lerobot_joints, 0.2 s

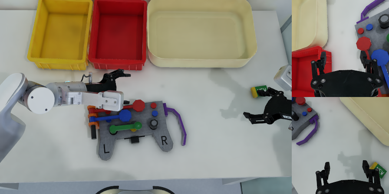R joints 5 72 -1 -101 32 34 58, 430 -314 145, 41 54 -73, 83 -56 4, 70. L joints -39 41 44 -99 -1 9 -52, 475 44 119, 33 -75 -57, -85 2 -53, 70. Camera 162 5 857, 37 -3 -93, 2 -100 3
{"right_j1.pos": 4.8, "right_j2.pos": 71.7, "right_j3.pos": -1.0, "right_j4.pos": -101.2, "right_j5.pos": 32.1, "right_j6.pos": 34.5, "right_j7.pos": 58.0, "right_grip.pos": 100, "left_j1.pos": -39.2, "left_j2.pos": 41.2, "left_j3.pos": 44.1, "left_j4.pos": -98.8, "left_j5.pos": -1.3, "left_j6.pos": 8.6, "left_j7.pos": -51.5, "left_grip.pos": 100}

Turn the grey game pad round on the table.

{"right_j1.pos": 14.3, "right_j2.pos": 75.4, "right_j3.pos": -9.4, "right_j4.pos": -97.0, "right_j5.pos": 28.1, "right_j6.pos": 33.7, "right_j7.pos": 67.4, "right_grip.pos": 100, "left_j1.pos": -49.1, "left_j2.pos": 36.6, "left_j3.pos": 50.5, "left_j4.pos": -96.5, "left_j5.pos": 2.2, "left_j6.pos": 9.0, "left_j7.pos": -63.9, "left_grip.pos": 100}
